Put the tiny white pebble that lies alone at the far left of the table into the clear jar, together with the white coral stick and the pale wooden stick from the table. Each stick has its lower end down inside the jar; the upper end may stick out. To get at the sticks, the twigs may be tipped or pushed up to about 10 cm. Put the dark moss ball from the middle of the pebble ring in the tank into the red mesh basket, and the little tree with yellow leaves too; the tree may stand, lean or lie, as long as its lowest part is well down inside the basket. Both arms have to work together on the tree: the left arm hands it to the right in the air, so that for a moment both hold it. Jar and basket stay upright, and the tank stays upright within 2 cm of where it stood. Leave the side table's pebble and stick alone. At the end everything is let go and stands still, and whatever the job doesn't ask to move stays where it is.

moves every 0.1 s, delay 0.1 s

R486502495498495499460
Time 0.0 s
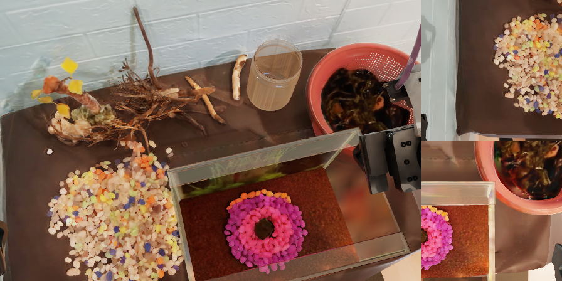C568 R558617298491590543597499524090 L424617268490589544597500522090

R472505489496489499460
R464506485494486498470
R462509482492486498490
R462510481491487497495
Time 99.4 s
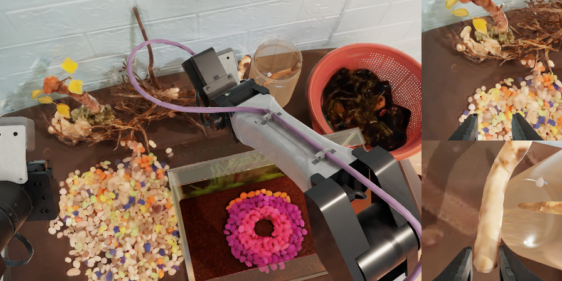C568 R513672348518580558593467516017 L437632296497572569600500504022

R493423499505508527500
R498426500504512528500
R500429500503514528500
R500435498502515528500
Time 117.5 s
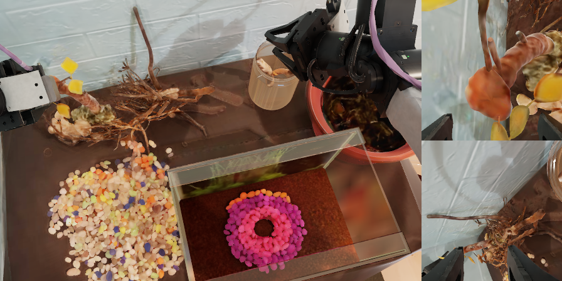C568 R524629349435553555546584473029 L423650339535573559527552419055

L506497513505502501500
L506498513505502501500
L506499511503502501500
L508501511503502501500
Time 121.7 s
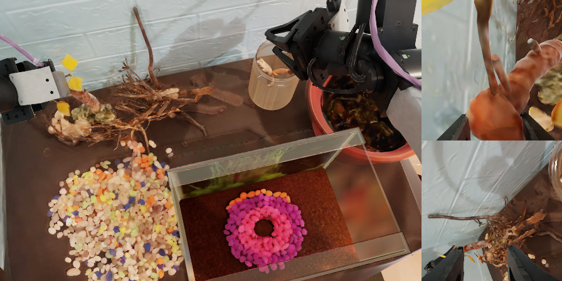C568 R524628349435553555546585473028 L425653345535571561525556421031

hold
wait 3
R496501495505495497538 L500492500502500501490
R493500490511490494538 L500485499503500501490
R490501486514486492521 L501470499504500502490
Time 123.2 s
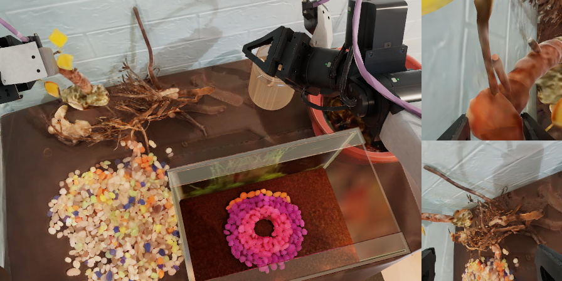C568 R517628341429549551563576516066 L426635345533568565524560424031

R488506484514486493500 L524461483505498497490
R489507483513487493500 L528455485509497498490
R489506483513486493500 L527450488513496499490
R490506484511488493500 L522455487512496499490
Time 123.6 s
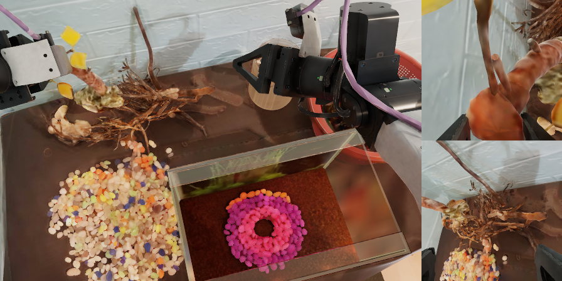C568 R514629337426548548566566536066 L435631340535568564528558423031

R489507482511487493500 L527451490511497499490
R489508481512487493500 L529451492511498498490
R490509482510488493500 L526458491508498498490
R490509481511487493500 L531461488505500498490
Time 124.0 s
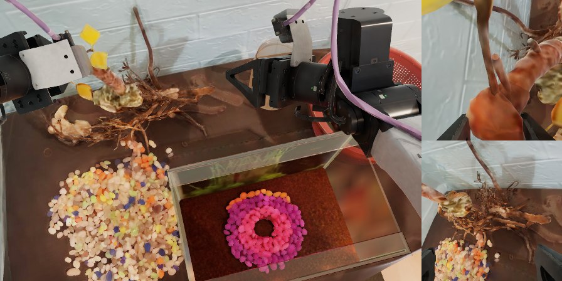C568 R511629334424547545565556551066 L445625337536566566530559425031

R489509481511486493500 L533462487503501498490
R491509481510487493500 L529464486502501498490
R489510480511486492500 L533464486502502499490
R489511478512485491500 L535466488502502500490
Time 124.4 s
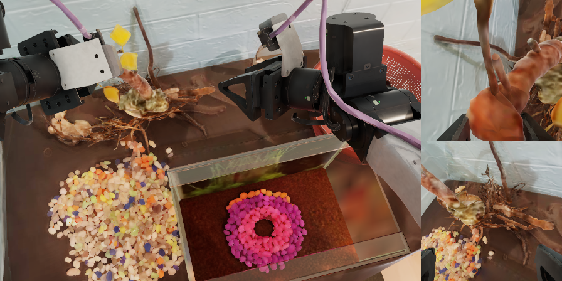C568 R508629331422547542562543566066 L456623335540568562529555422031

R491512479508488493500 L526469489503501501490
R492513479508488493500 L526473491504502502490
R493513480507489493500 L521477494504501503490
R492513480507488493500 L520477496505501504490
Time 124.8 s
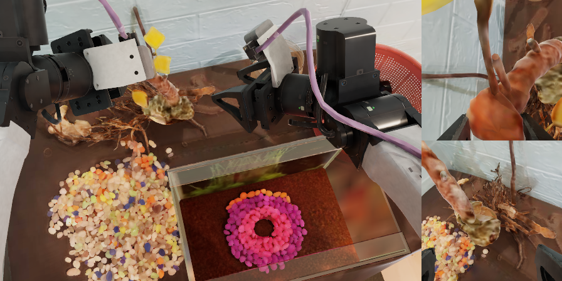C568 R505629328421547539556529578066 L468622332542570557525552418031

R494513482504491494500 L512476497506500503490
R497513485500494496500 L510479499506501502490
R499513488497497497500 L507482499506500502490
R500512489496498498500 L507482500506500503490
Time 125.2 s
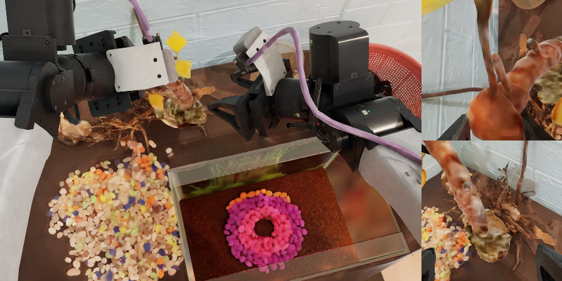C568 R503629325420548537551520584066 L474622331541572556521552417031

R500512489495499499500 L508482501506500503490
R500511490495499499500 L507482501506501502490
R500511490495499499500 L505482502506500502490
R499511490495499499500 L503483503506500501490
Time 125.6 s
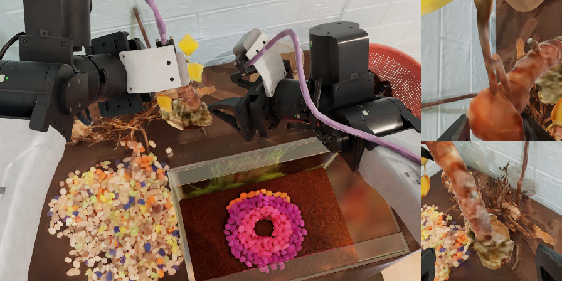C568 R503629325420548537551520584066 L478622331540573556519553417031

R499511490495499499500 L504485503505500502490
R500511490495499499500 L502485503505500501490
R500511490495499499500 L500485503505500501490
R500511490495499499500 L497486503505499500490
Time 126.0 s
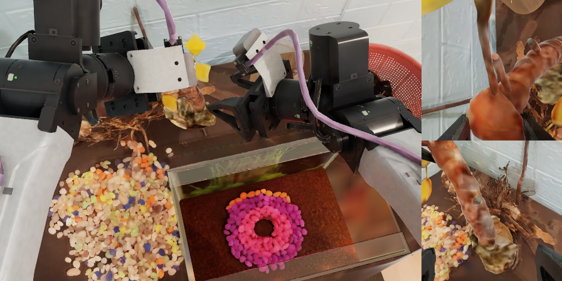C568 R503629325420548537550519584066 L480621331540573556517554417031

R499511490495499499500 L496486503505499500490
R500511490495499499500 L497486503505499500490
R499509492495499499500 L497486503505499500490
R499507493496499499500 L497486503505499500490
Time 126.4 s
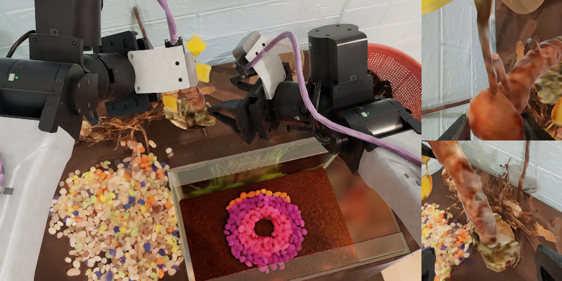C568 R503630324420549536550520584066 L480621331539573556517554417031

R499507493496499499500 L497486503505499500490
R499506494497499500500 L497486503505500500490
R499506494497499500500 L497486503505500500490
R499506494497499500500 L498486503505500500490
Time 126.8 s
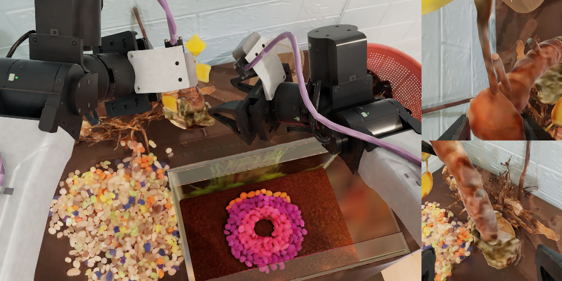C568 R503631324420549536550521584066 L480621331539573556517554418031

R499506494497499500500 L498486503505500500490
R499506494497499500500 L498486502505500500490
R499506494497499500500 L498486502505500500490
R499505495 L498486503505500500490
R499503496 L498486502505500499490
R500501498 L498486502505500500490
R500501498 L498486502505500500490
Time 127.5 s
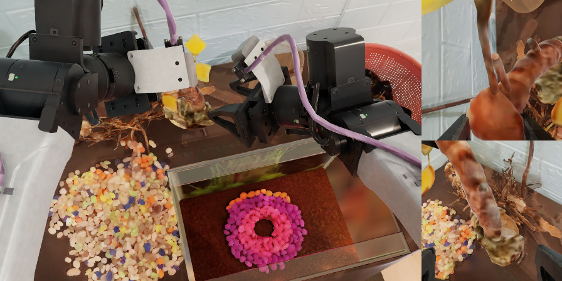C568 R503632323420550534550522584066 L480621331539573556517554418031

R500501498 L498486503505500500490
L498486502505500500490
L498486502505500500490
L498486502505500500490
L498486502505500500490
L498486502505500500490
L498486502505500500490
L498487502505500500490
L498488502504500500490
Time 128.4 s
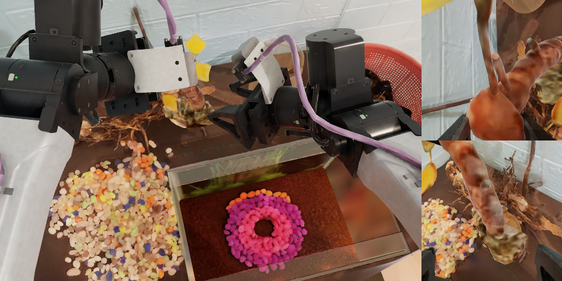C568 R503632323420550534550523584066 L480621331539573556517555418031

L498489501503500500490
L498490500
L498493499
L499497498
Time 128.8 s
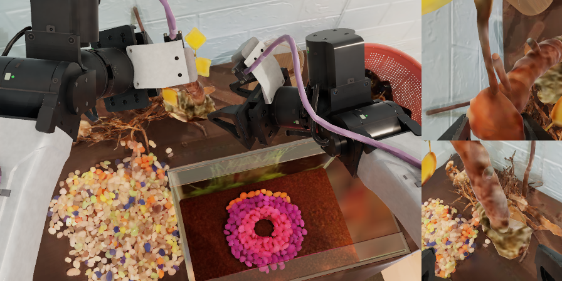C568 R503632323420550534550523584066 L480619332539571558517557419031

L499498498
L499497498
R493505503 L498497498
R486510506 L498498498
R480515509 L499497498
R479519514 L499498498
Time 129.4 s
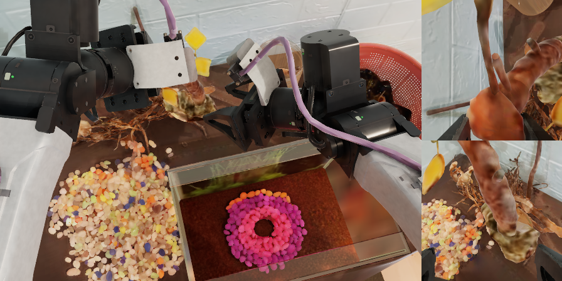C568 R500632322419549532548523585066 L480619332539571558517557419031

R482523517500503498500 L499498498
R485522518500504498500 L498498498
R491515517501504498500 L499498498
R492513517501504499500 L499498498
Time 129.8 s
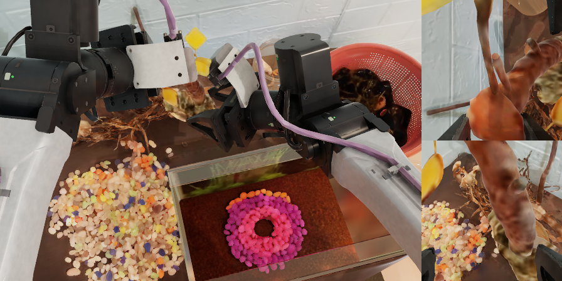C568 R494636323419550530546524585066 L480619332539571558517557419031

R493511517502504499500 L499497498
R492511517502504499500 L498498498
R494509515502504499500 L498498498
R494509514502503499500 L499497498
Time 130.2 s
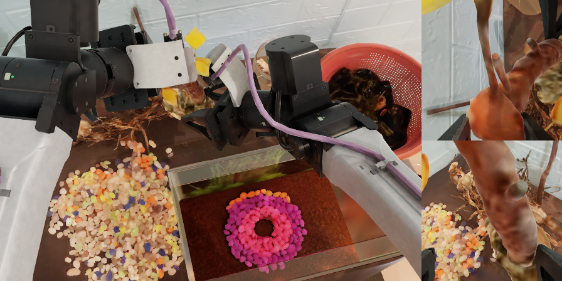C568 R492638324419550531547524585066 L480619332539571559517557420031

R493509514501503499500 L499497498
R492511515501503499500 L499497498
R491510514 L499497498
R493507514502502499500 L500497498
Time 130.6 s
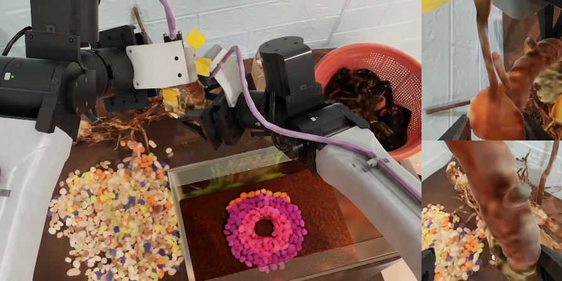C568 R490640325419550531548525584066 L480619332539571558517557419030

R495504513502502499500 L500497498
R497502513503502499500 L500497498
R497501513503502499500 L499497499
R498501513503502499500 L499497499
R498501513502502499500 L499497499
R498502513502503499500 L499497498
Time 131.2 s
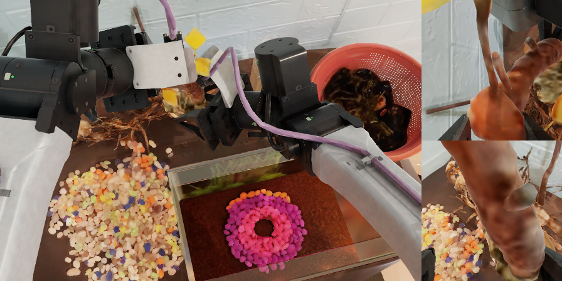C568 R490641325419550531548525584066 L479619332539571558517557419030

R498503512502503499500 L500497498
R498504512502502499500 L500497498
R498504512502502499500 L500497498
R498504512502502499500 L499497499
R499504512502502499500 L499497498
R499503512502502499500 L499497498
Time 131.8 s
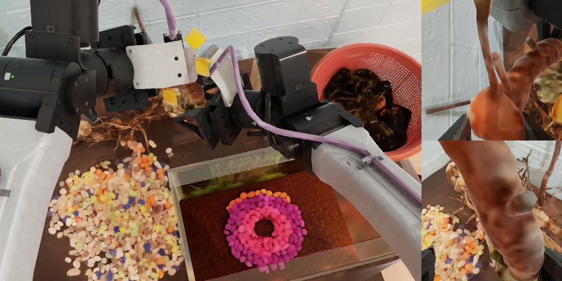C568 R489640326419550531548524584066 L479619332539571558517557419030

R499503510502502499500 L500497498
R499500510502502499500 L500497498
R499500510502502499500 L500497498
R499500509502502499500 L499497498
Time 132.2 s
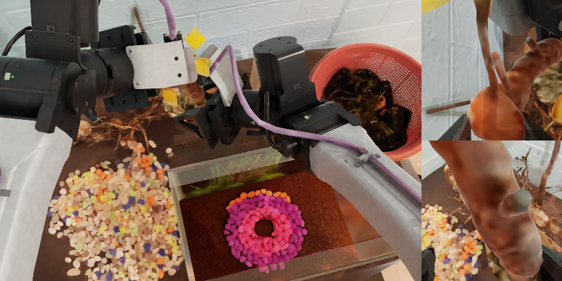C568 R489641326419550531548525584066 L479619332539571558517557419030

R500502509502502499500 L500497498
R500502508 L500497498
R500502508 L500497498
R500503508 L500497498
R500503508 L501497498
R500502508 L501497498
R500502508 L500497498
R500502508 L500497498
R500502508 L501497498
R500503508 L501498499
R499502507 L501498499
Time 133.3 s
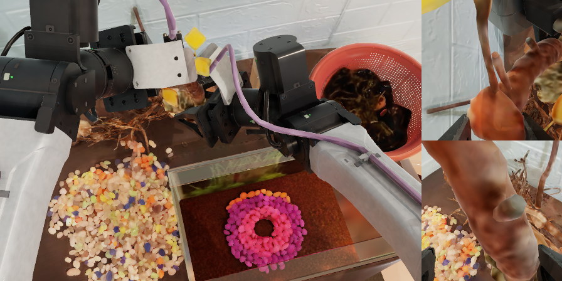C568 R489641327420550532549524584066 L479619332539571558517557419030

R499500506 L500498499
R500499504 L500498499
R499498504 L500498499
R499499504 L501498499
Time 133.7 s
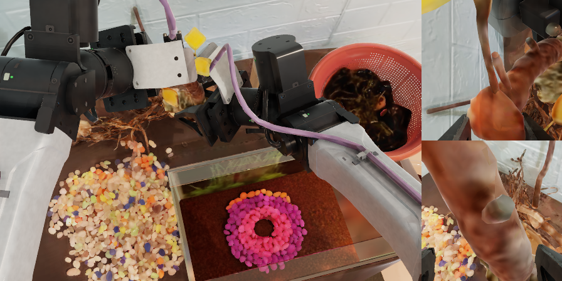C568 R489641327420551533549523584066 L479619332539571558517557420030

R499499503 L501498499
R499499503 L501498499
R499499503 L501498499
R499499503 L501498499
R499499503 L501498499
R499499503 L501498499
R500500502
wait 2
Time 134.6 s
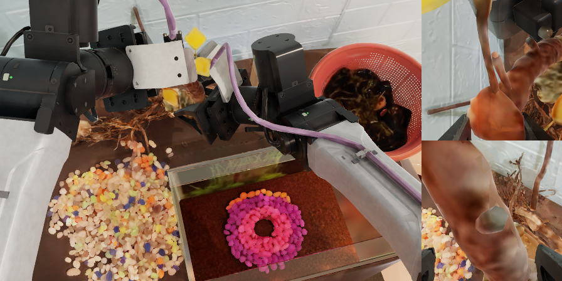C568 R489641328420550534550523584066 L480618332539571559517557420030

hold
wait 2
R500501500500500500460
R500501500500500500460
R500501500500500500460
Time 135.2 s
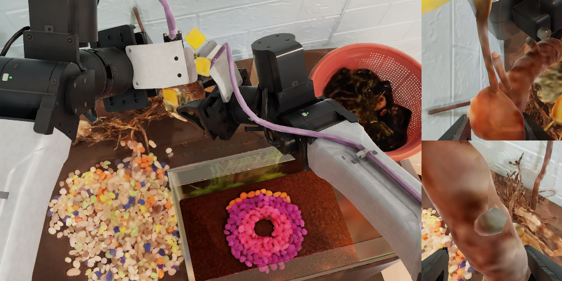C568 R489641329421551534551522583038 L480618331539571558517557419030

R498499496499498501481 L500500502
R497498496498499502484 L500500503
R498498496497499503485 L500500503
R498498496497499503485 L500500503
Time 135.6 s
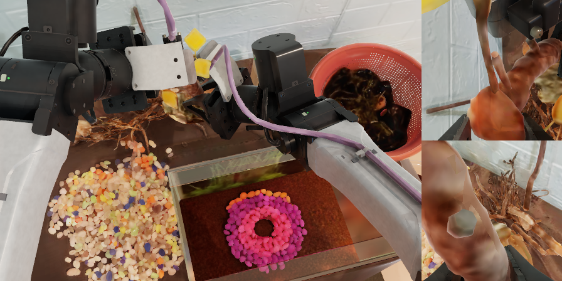C568 R490642329422551536551519584024 L479618331539571558516557419030

R497498496497499503490 L500500502
R498498496497499503490 L500500502
R498498496497499503490 L500500502
R497498496497499503490 L500500502
R498498496497499502490 L500500502
R497498496497499503490 L500500502
R498498496497499503490 L500500502
R498498496497499503490 L500500502
R498498495497499502490 L501500502
R497498496497499502490 L501500502
R498498496497499503490 L500500502
R498498496497499502490 L500500502
R498498495497499503490 L500500502
R497498496497499503490 L500500502
R498498496497499502490 L500500502
R498498496497499502490 L501500502
R498498495497499503490 L500500502
R498498495497499502490 L500500502
R497498495497499502490 L500500502
R498498495497499503490 L501500502
R498498495497499502490 L501500502
R498498495497499502490 L500501502
R498498495497499503490 L500500502
R498498495497499502490 L500500502
R498498495497499502490 L500501502
R498498495497499502490 L500501502
R498498495497499503490 L500500502
R498498495497499502490
R498498495497499502490 L500501502
R498498495497499502490 L500501502
R498498495497499502490 L500501502
R498498495497499502490 L500501502501499499532
R498498495497499502490 L500501502501499499532
R498498496 L499504499499500500521
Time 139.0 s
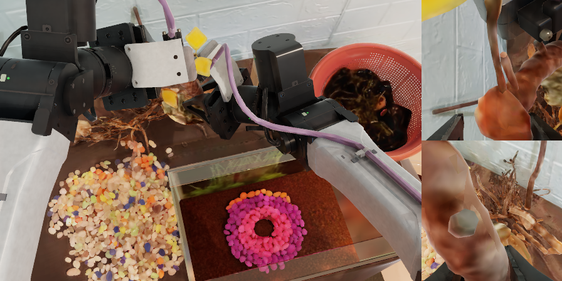C568 R490642329422551535551522583024 L480616332540568561517560422051

R498497499 L498513493494500501500
R498496499503498501490 L497517493493499502500
R499497500503498501490 L498517492492500502500
R499497500503498501490 L498517492492500502500
R499497500503498500490 L497517492492499502500
R499497500503498500490 L498517492492500502500
R499497500503498500490 L497517492492499502500
R499497500503498500490 L497517492492499502500
R499497500503498500490 L497517492492499502500
R499497500503498500490 L497517492492499502500
R499497500503498500490 L497517492492499502500
R499496500503498501490 L497517493493499502500
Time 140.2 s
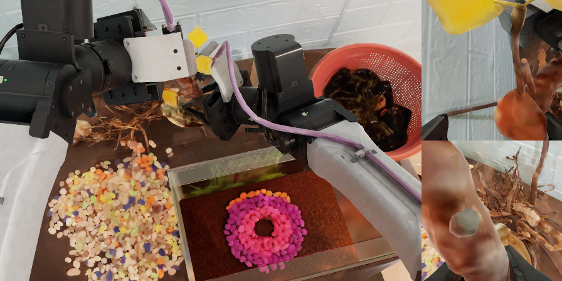C568 R490642328421552534551525582024 L480614333541566563518562423061

R499496500503499501490 L497516493493499502500
R499496501 L497514495494499501500
R499496501 L497514495494499501500
R499496501 L497513495495499501500
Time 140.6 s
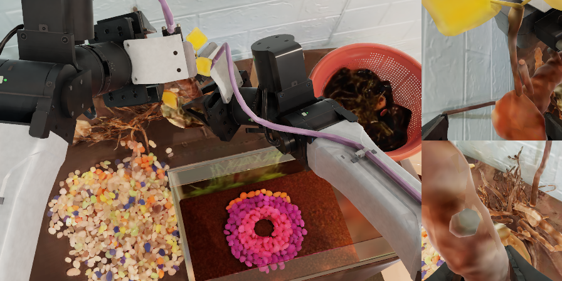C568 R490642328421552533550524583024 L480615333541567562518561423061

R499496501 L498513495495500501500
R499496501 L498513495495500502500
R499496501 L498513495495500502500
R499496501 L498513495495500502500
R499496501 L498513495495500502500
R499497501 L498513495495500502500
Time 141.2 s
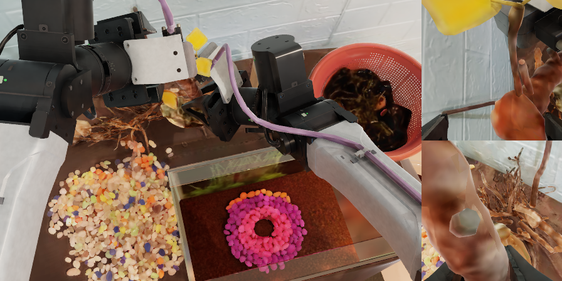C568 R489642328421551533550523583024 L480615332541567562518561422061

R501498501 L498512496495500501500
R503499502 L498511498496500501500
R504500502 L499509499497500501500
R504501502 L499508500
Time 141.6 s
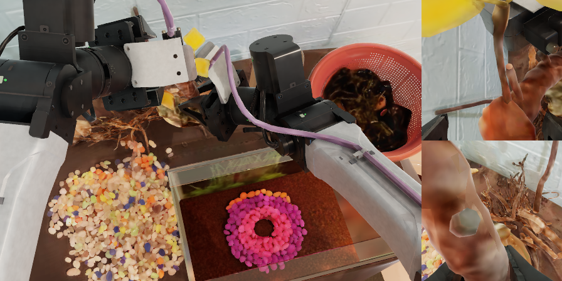C568 R488641328420549533548523585024 L480616331541569560518559421061

R504501502 L499508500
R504501502 L499507501
R505501502 L495499494
R505501502 L490491487
R518498507499505498490 L484484479498497500500
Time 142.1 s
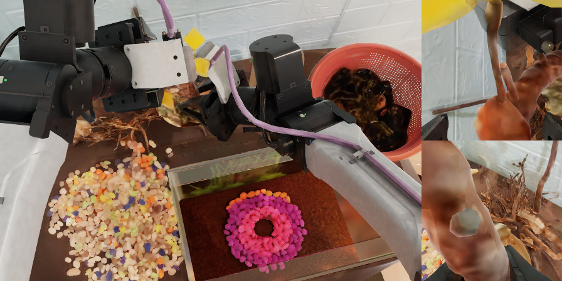C568 R488641328419549533548522585024 L480617331540570559517557420061

R532494512499508498490 L478475473499493498500
R545492514498510498490 L477474470499489495500
R554491514497512497490 L477481471497485493500
R547492509497510497490 L481491478495485493500
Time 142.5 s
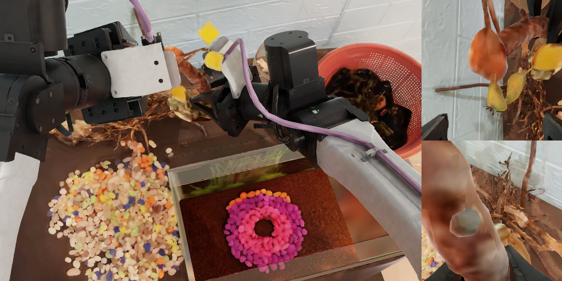C568 R495640331422550537553522582024 L474610323538570561523556421061

R544496503495510497490 L482499484494484493500
R545500501493510497490 L482502486494484493500
R549502501492511497490 L481502485494483492500
R539502501494508497490 L484498490497487494500
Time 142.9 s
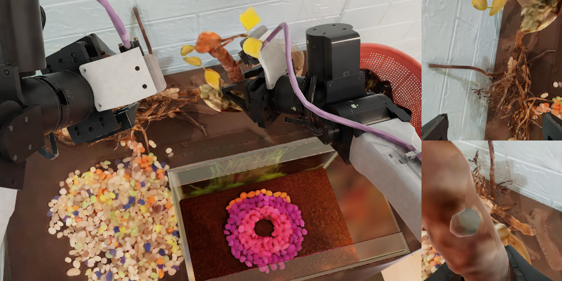C568 R508638334426551544561523575024 L470610318534571561537550422061

R540502500494509497490 L485496490497486495500
R541502499493509497490 L485497490497486494500
R547501499492510497490 L483499488496484494500
R540501499493509497490 L484499490497487495500
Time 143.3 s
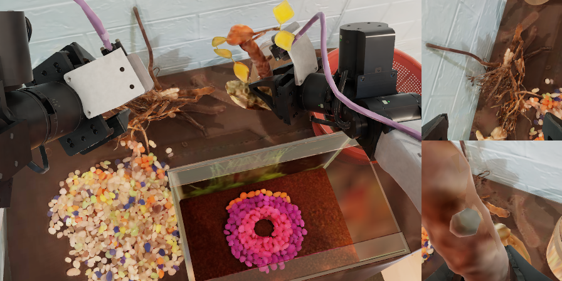C568 R520638335431554548568525569024 L467609314531572563549544425061

R541499500494509497490 L484497490497486495500
R541497500494509497490 L484498489497485494500
R547494501494510497490 L482500486496484494500
R539491502496509497490 L485500489497487495500
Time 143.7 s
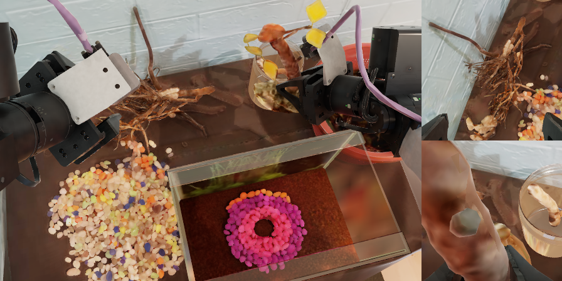C568 R532640336437559551575528561024 L463609311527572564560539430061

R539490502497509497490 L485499489497486495500
R540492501496509497490 L484500489496486494500
R547493502495510497490 L482500486495484494500
R540493502495509497490 L484500489496487495500
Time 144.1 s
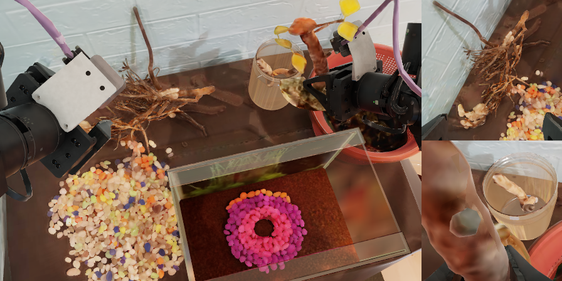C568 R543639337442561554580528553024 L460609308524573564569534436061

R539501503496510498490 L485500488496486495500
R539511503497511498490 L484501486496485494500
R543517503497512498490 L482501485495483494500
R543529506500514499490 L480501483495482493500
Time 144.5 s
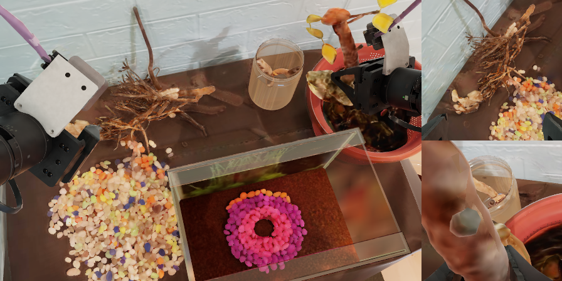C568 R554637338448561560585527546024 L456608305520574564578527444061

R539537509504514500490 L480500483495481493500
R531537510506513500490 L481501484495482493500
R528535514508513499490 L480501482494481492500
R527531521510514498490 L479502481494480492500
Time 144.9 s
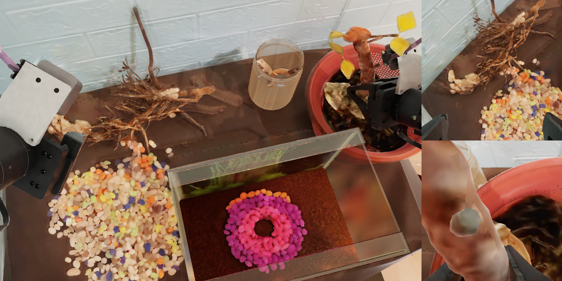C568 R564648338454559566589526538024 L451608300515576563588519456061

R524526520508513498490 L482502484495483493500
R523528519504513497490 L482502483495482493500
R520524519502512495490 L482502483494482493500
R518522517500511495490 L482503483494483493500
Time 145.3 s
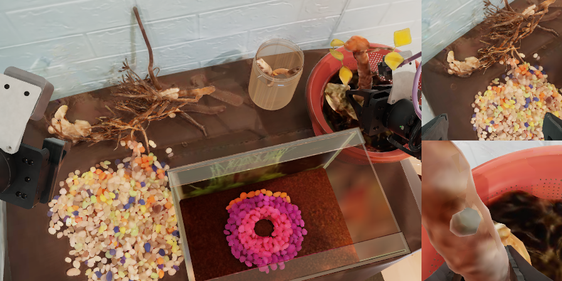C568 R567656342460554574592522534024 L447608296511578562595511470061

R516522512498510496490 L483502484495484494500
R512521507497508497490 L485500485496485495500
R509520504497507498490 L486498486497486495500
R509519503496506498490 L487498488497487496500
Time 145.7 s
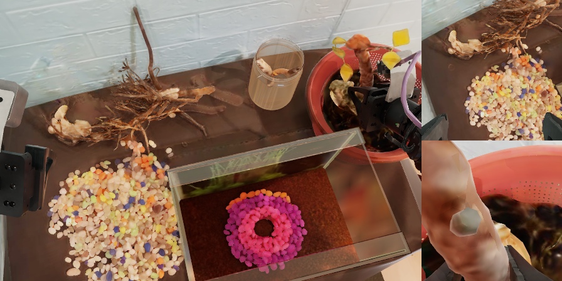C568 R569660345465554576594519530024 L443609292507581559599503483061

R509518502496506498490 L489498490498490497500
R509518502496506499490 L492497493499493499500
R508519501496505499490 L493496496500495500500
R508521501496505499490 L494495497501496501500
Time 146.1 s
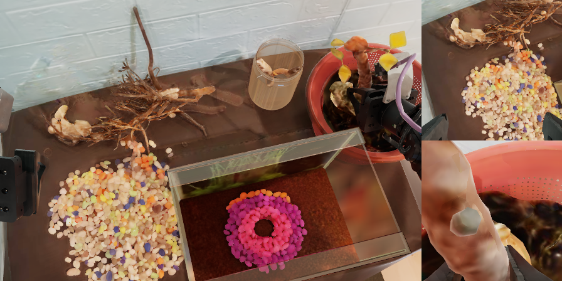C568 R569662346466554577594518529024 L441609290506582557600499491061

R508521500496505499490 L494495498501497501500
R508518500496505499490 L494495498501497501500
R508514500496505499490 L494495498501497501500
R508511501497505499490 L495495499
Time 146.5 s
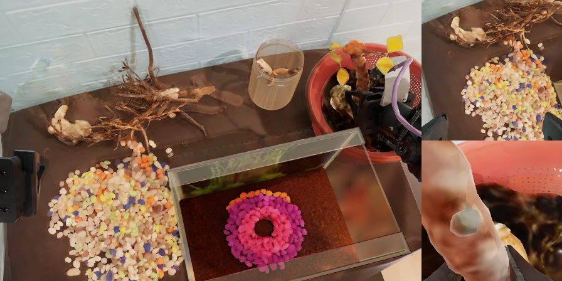C568 R569664345466555577594518528024 L441609289506582556600499492061

R508511500497505499490 L495495499
R508512500496505499490 L495495499
R508512500496505499490 L495495499
R508512500496505499490 L495495499
